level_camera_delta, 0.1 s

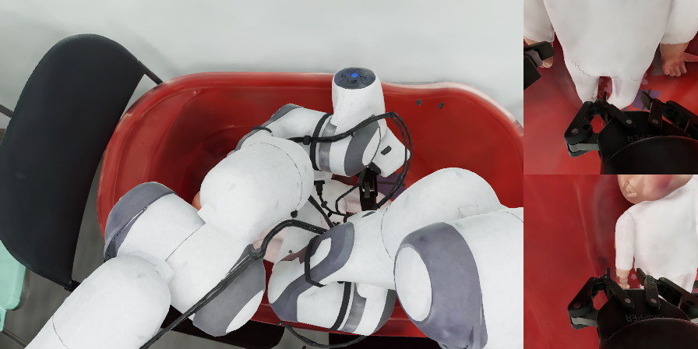R 107 1274 287, -18 98 8, 37 -1 93, 61. L 222 1307 431, 20 92 -33, 11 31 94, 77. Camera 1352, 0 94 35, 100 0 0

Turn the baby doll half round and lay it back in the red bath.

R514463488498499500501 L480462512499501501499
